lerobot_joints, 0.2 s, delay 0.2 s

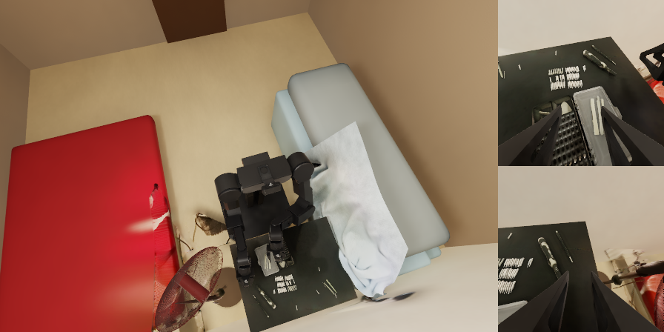R joints -10 1 -3 -102 0 -6 58, 492 -245 90, 81 -11 -58, -16 -99 -3, 33. L joints 27 -5 -64 104 -1 50 -74, 413 -49 114, 75 -19 -64, -28 -96 -3, 59. Camera 384 -202 1591, -37 11 -92, 30 96 0
{"right_j1.pos": -10.3, "right_j2.pos": 0.6, "right_j3.pos": -2.6, "right_j4.pos": -102.4, "right_j5.pos": 0.4, "right_j6.pos": -6.4, "right_j7.pos": 58.2, "right_grip.pos": 33, "left_j1.pos": 26.9, "left_j2.pos": -5.2, "left_j3.pos": -64.2, "left_j4.pos": 104.4, "left_j5.pos": -0.8, "left_j6.pos": 49.7, "left_j7.pos": -74.1, "left_grip.pos": 59}

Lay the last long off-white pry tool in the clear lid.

{"done": true}
